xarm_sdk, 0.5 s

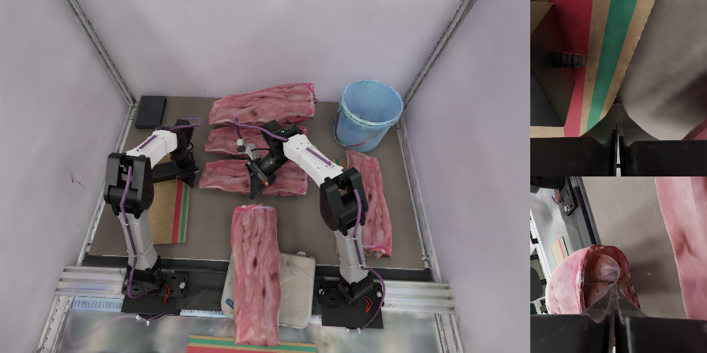R 266 12 130, -40 69 -60, 61 -28 -74, 0. L 356 250 13, -3 1 -100, 35 -94 -2, 0. Camera -110 -48 968, 47 2 -88, 4 -100 0
right.set_servo_cartesian([266.1, 11.9, 130.4, -129.0, -18.1, 44.4])
right.set_gripper_position(0)
left.set_servo_cartesian([355.9, 249.8, 12.7, -178.9, 1.2, 20.5])
left.set_gripper_position(0)

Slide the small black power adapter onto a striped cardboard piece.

left.set_servo_cartesian([350.5, 279.2, 10.3, -178.2, 0.5, 20.6])
